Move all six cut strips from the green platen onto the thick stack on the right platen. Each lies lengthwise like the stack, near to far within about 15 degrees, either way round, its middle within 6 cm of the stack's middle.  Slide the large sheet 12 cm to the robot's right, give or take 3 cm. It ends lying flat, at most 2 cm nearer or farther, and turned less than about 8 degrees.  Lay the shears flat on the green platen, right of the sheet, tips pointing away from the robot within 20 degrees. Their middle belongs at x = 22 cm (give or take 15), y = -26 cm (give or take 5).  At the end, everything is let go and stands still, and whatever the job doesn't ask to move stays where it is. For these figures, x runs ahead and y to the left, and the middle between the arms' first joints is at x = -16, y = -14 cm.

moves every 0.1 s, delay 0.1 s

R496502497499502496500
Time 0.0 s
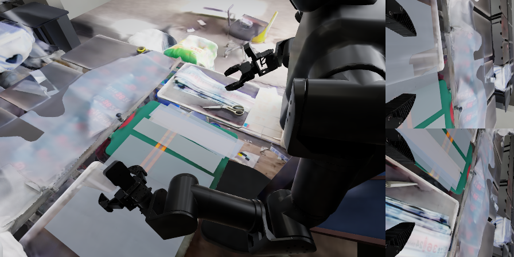C553 R538663443418557506507500600106e660589405 L431663308434557549560501580105e556625271

R492504494498504493500
R481503486497506488500
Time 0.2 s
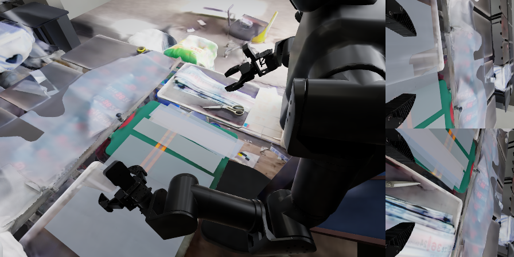C553 R538665442422563508511501599106e659591406 L431663308434557549560501580105e556625271

R484503487498505489500
R474498482497506487500
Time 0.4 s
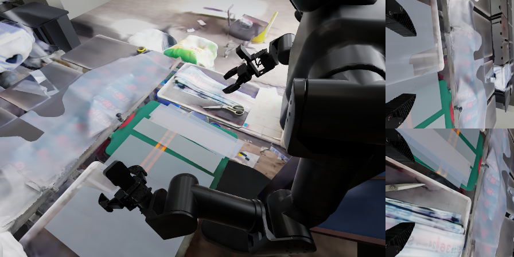C553 R535666439429570510516501599106e655596408 L431663308434557549560501580105e556625271

R473511477494512477500
R459508468494514474500e379586503
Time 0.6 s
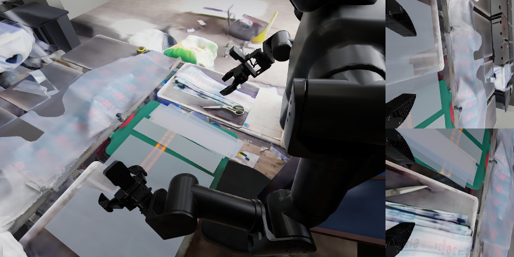C553 R535670438439578512522502597106e649602409 L431663308434557549560501580105e556625271

R458506468495511477500e383564513
R462506470496507478500e394544520
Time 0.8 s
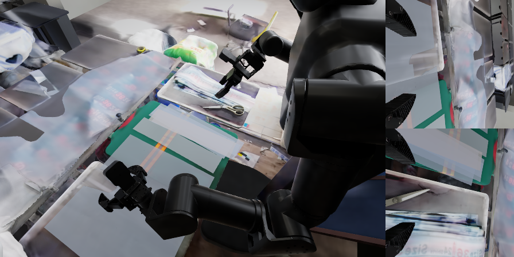C553 R530673434450585514533504594106e636613409 L431663308434557549560501580105e556625271

R460507465497504480500e404532516
R457510461497503481500e411523513
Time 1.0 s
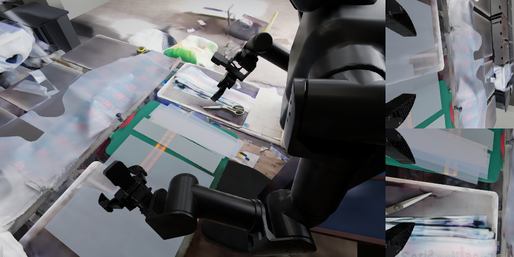C553 R527675430459590515539503592106e624619410 L431663308434557549560501580105e556625271

R451520450497503480500e412517507
R449529443496505480500e419501536
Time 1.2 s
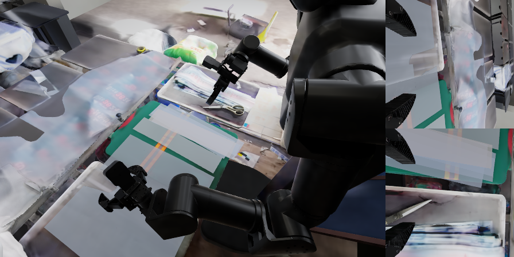C553 R521678424468594514542500591106e612622413 L431663308434557549560501580105e556625271

R453535439496505481500e425489546
R467539451499504482500e428486530
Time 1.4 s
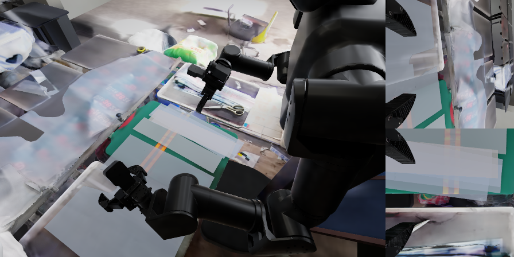C553 R508685409484598510548499588106e594622420 L431663308434557549560501580105e556625271

R473534459500503486500
R473528463499504489500
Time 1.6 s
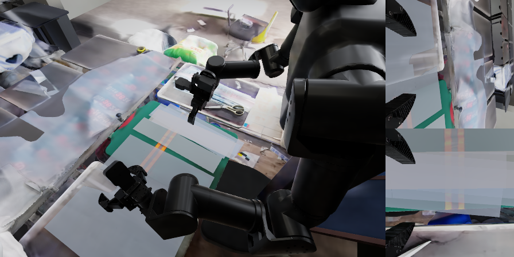C553 R504691403493599510550495587106e583620423 L431663308434557549560501580105e556625271

R480518472499503493500
R487511484499502496500e473492496
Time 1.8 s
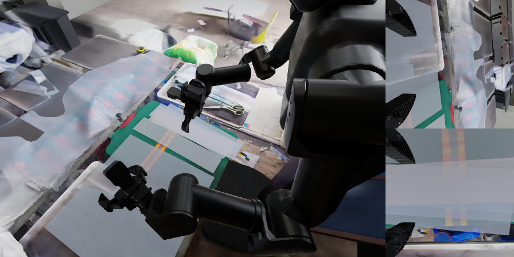C553 R499697395500600509552492585106e574620419 L431663308434557549560501580105e556625271

R495505494e485493505
R498501502
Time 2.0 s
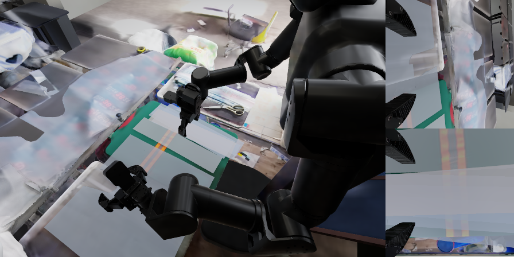C553 R497698392502600507553493585106e569619418 L431663308434557549560501580105e556625271

hold
hold
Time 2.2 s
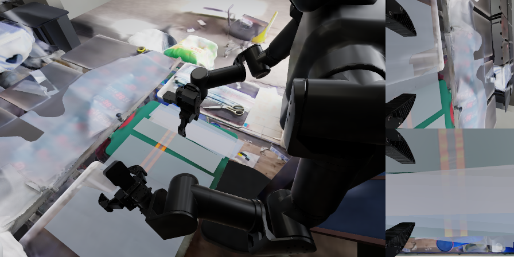C553 R497698392503600508553492585106e568618418 L431663308434557549560501580105e556625271

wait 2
R501508501
R502516501
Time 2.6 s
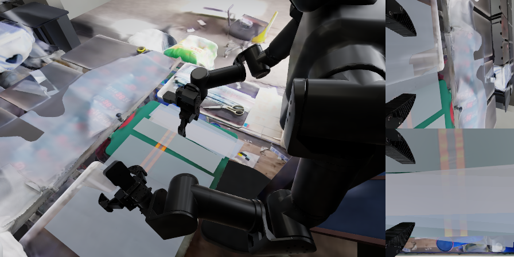C553 R496699392502600508553492585106e568618418 L431663308434557549560501580105e556625271

R502518501
R501516500e492495506
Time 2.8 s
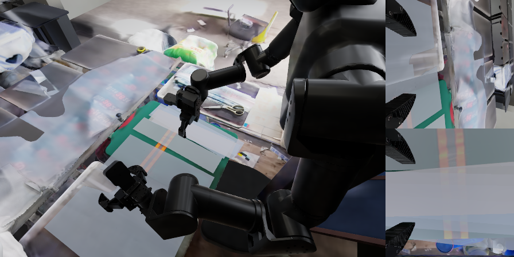C553 R497703393503600508553492585106e568618418 L431663308434557549560501580105e556625271

R502511502e494494510
R504507509
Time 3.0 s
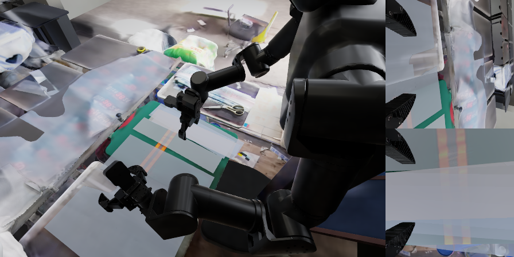C553 R497706392503600507553492584106e567617419 L431663308434557549560501580105e556625271

R506504510
R508502511
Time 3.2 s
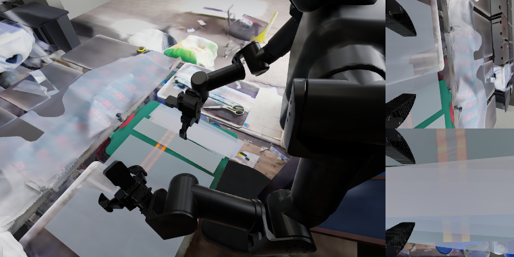C553 R498707394503600508553492585106e567616421 L431663308434557549560501580105e556625271

R509502511
R508502511e505495515
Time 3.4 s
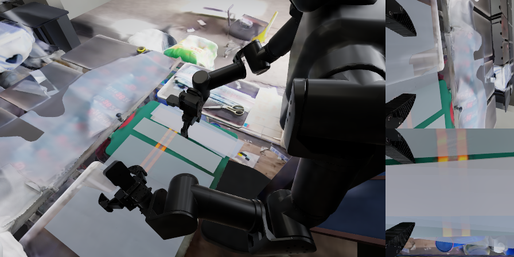C553 R500707397503600509553491585106e569616424 L431663308434557549560501580105e556625271

R509501513e507494518
R510501517500499501500
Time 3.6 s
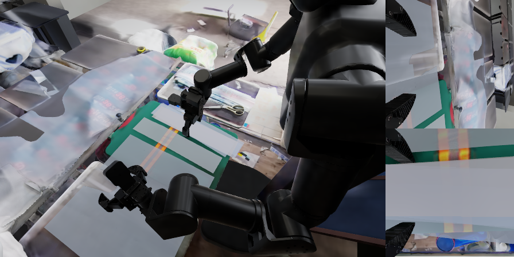C553 R502708399503600508553492584106e570616426 L431663308434557549560501580105e556625271

R510501514498499501500
R510502511497500501500
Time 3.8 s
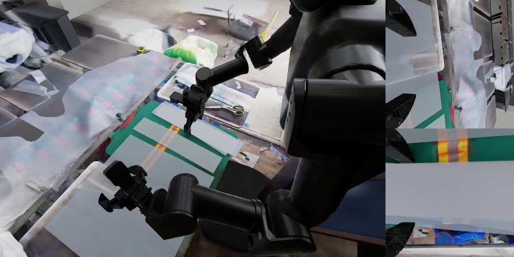C553 R504708403502600507552493585106e573615430 L431663308434557549560501580105e556625271

R506502508496500503500
R503502503495500503500
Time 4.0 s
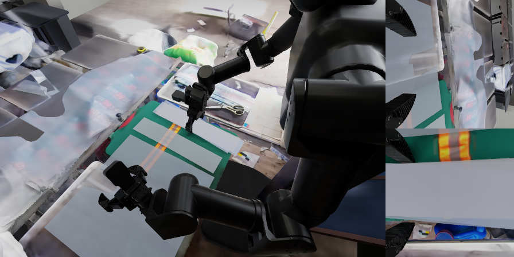C553 R505708404501600504553496585106e575614432 L431663308434557549560501580105e556625271

R501500502497500502492
R500498501499500501492
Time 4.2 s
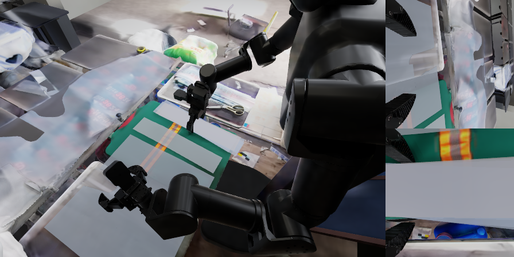C553 R505709405499600502553499585105e576614433 L431663308434557549560501580105e556625271

R500497499500500500476
R501498500500500500479
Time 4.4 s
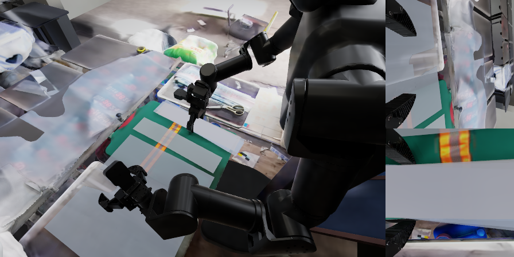C553 R505708404498600501553501585099e577614434 L431663308434557549560501580105e556625271

R502501502500500500484
R502502502500500500485
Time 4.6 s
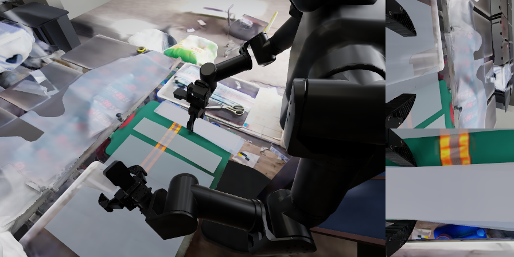C553 R505707404498600500553501585096e577614434 L431663308434557549560501580105e556625271

R502494501501500500485
R502487501501500500485
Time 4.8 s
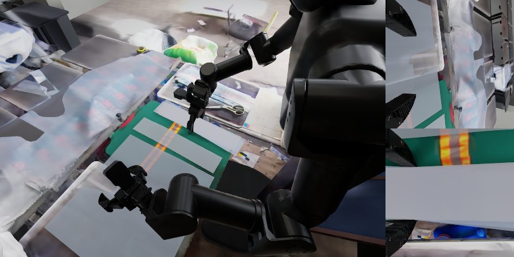C553 R506707405498600502553499585096e577614434 L431663308434557549560501580105e556625271

R499481499
R497480500e500494510
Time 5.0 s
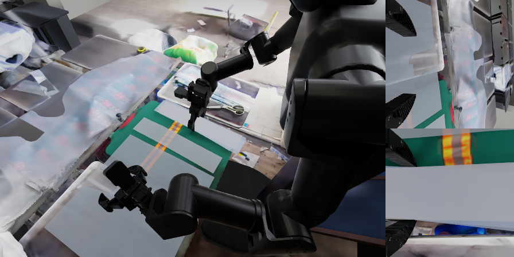C553 R506703405499600502552499585096e578613435 L431663308434557549560501580105e556625271

R498488500e499495508
R498495500
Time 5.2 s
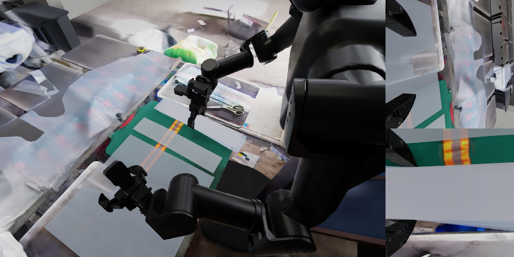C553 R506701405498600501553500585096e578612436 L431663308434557549560501580105e556625271

R500499498
hold
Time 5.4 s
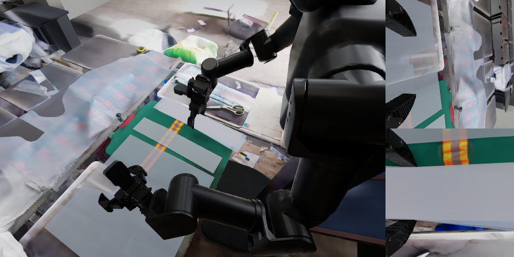C553 R506701405498600501553500585096e578612437 L431663308434557549560501580105e556625271

R499499499
R499499499
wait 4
R500492500
R500485501
R504481517
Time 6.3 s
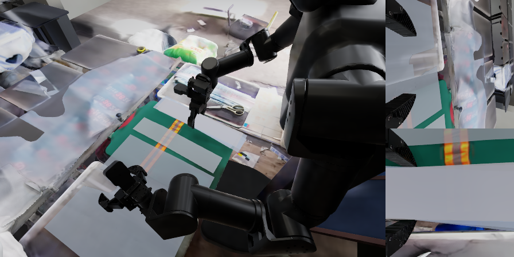C553 R506698404498600501552500585096e579611438 L431663308434557549560501580105e556625271

R509481531500499500490
R515488551
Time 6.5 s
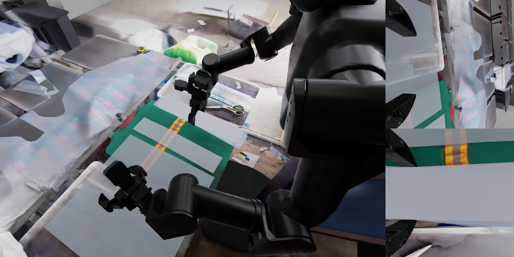C553 R507695408498600500552501586096e581610441 L431663308434557549560501580105e556625271

R518495560501499501490e520473533
R521498567502499501490e521471532
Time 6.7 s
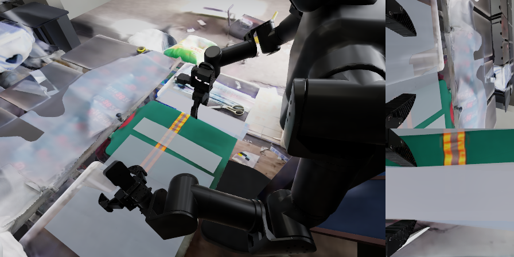C553 R512693422497600500551501586096e585604448 L431663308434557549560501580105e556625271

R522498565502498501490
R521498565502498501490
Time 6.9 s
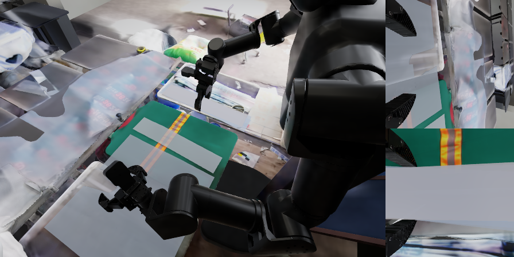C553 R515692431497600500549501587096e589599453 L431663308434557549560501580105e556625271

R522498567
R521498567501499500490
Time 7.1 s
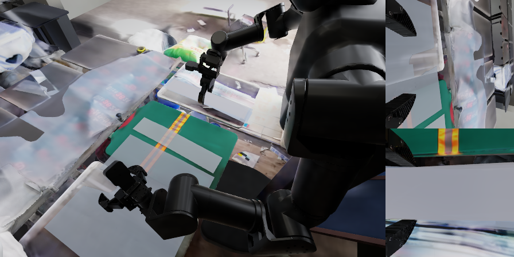C553 R520692443496600501547501588096e592594457 L431663308434557549560501580105e556625271

R520497567
R520497566502499500490
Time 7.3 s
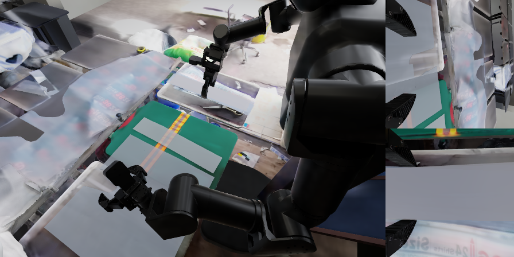C553 R524692456496600501546501589096e594590460 L431663308434557549560501580105e556625271

R519498563
R515506548501500500490e501497502
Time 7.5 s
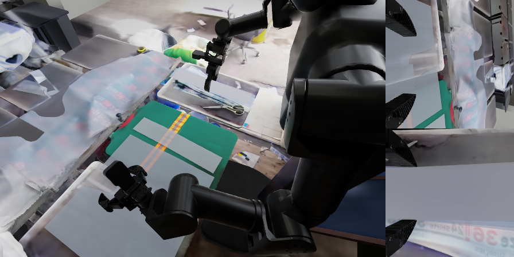C553 R528692469495600501545501589096e595586462 L431663308434557549560501580105e556625271

R512515534e498504498
R505523512
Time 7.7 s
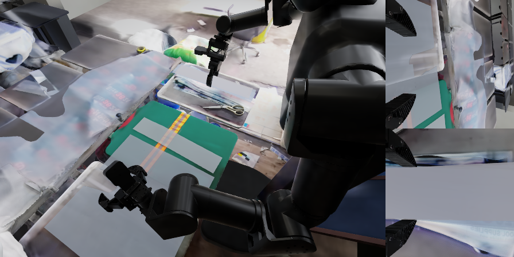C553 R531693479495600502544500590096e595585463 L431663308434557549560501580105e556625271

R502526504
R500521498
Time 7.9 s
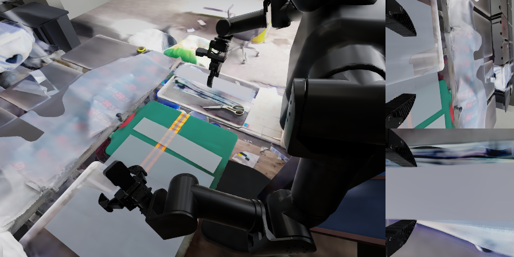C553 R532698481495600502545500589096e593587462 L431663308434557549560501580105e556625271

R501514499
R500506501501500500514
